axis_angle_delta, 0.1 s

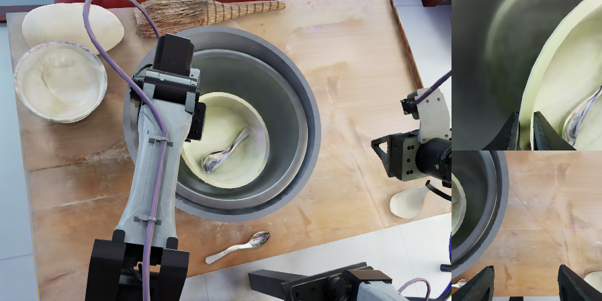R 261 -268 285, 47 0 -89, 1 -100 1, 47. L 381 49 125, 5 -28 -96, -34 -91 25, 10. Camera 177 180 854, 19 -27 -94, -20 -95 23

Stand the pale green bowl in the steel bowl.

right position: 0.0 0.0 0.0; rotation: 0.83 0.41 0.38 0.1; gripper: 4.7
left position: 1.3 -2.0 -1.9; rotation: -0.57 -0.19 -0.80 5.7; gripper: 0.0
